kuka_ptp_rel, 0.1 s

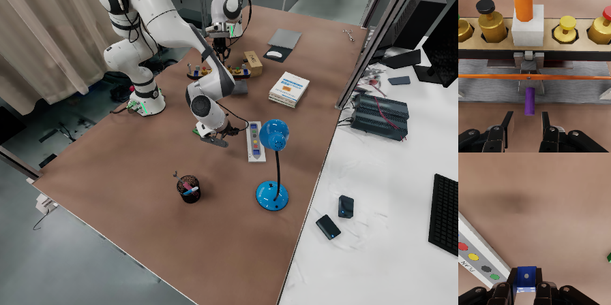R joints -14 19 -1 -124 41 130 40, 536 -560 89, 3 50 -86, -99 -8 -9, 24. L joints -31 27 -37 -124 101 164 -96, 213 -82 106, 30 -50 -81, -86 -52 0, 36. Camera 856 -1152 849, -28 52 -81, 88 47 -1

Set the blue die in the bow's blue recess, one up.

R: PTP_REL {A1 3.22, A2 -0.22, A3 -1.10, A4 -0.69, A5 -6.22, A6 4.52, A7 5.02}
R: GRIP(0.2)
L: GRIP(35.6)
